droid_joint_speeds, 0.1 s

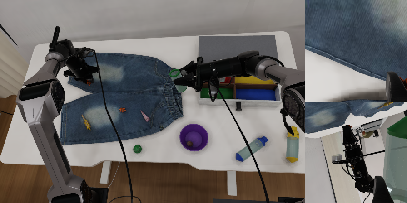R joints 17 130 -83 87 63 67, 395 28 187, 0 95 -32, -96 9 28, 35. L joints 13 137 -106 -1 59 7, 468 414 58, 2 0 -100, 10 -99 0, 19. Camera 1 1 856, 41 15 -90, 5 -99 -14

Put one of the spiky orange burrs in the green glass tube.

[-0.01, 0.01, 0.00, 0.00, 0.00, -0.01, 1.00, -0.23, -0.19, 0.31, -0.06, -0.46, -0.16, 0.85]
